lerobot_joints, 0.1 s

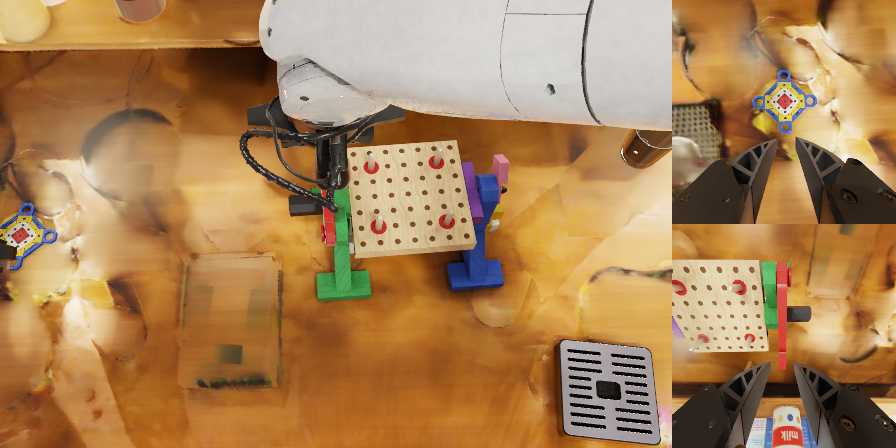R joints 43 -91 -47 -90 18 -20 45, 463 39 219, 29 3 -96, -4 100 2, 30. L joints -48 -33 96 -91 -118 28 -6, 391 469 50, 23 -2 -97, -7 -100 1, 32. Camera 94 39 784, 42 -1 -91, -4 -100 0
{"right_j1.pos": 42.8, "right_j2.pos": -91.1, "right_j3.pos": -47.1, "right_j4.pos": -89.7, "right_j5.pos": 17.7, "right_j6.pos": -20.1, "right_j7.pos": 44.7, "right_grip.pos": 33, "left_j1.pos": -48.3, "left_j2.pos": -33.1, "left_j3.pos": 96.4, "left_j4.pos": -91.3, "left_j5.pos": -117.8, "left_j6.pos": 28.0, "left_j7.pos": -5.8, "left_grip.pos": 35}

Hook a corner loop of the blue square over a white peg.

{"right_j1.pos": 42.8, "right_j2.pos": -91.1, "right_j3.pos": -47.1, "right_j4.pos": -89.7, "right_j5.pos": 17.7, "right_j6.pos": -20.1, "right_j7.pos": 44.7, "right_grip.pos": 35, "left_j1.pos": -43.0, "left_j2.pos": -33.5, "left_j3.pos": 93.0, "left_j4.pos": -89.1, "left_j5.pos": -118.9, "left_j6.pos": 26.9, "left_j7.pos": -4.9, "left_grip.pos": 34}
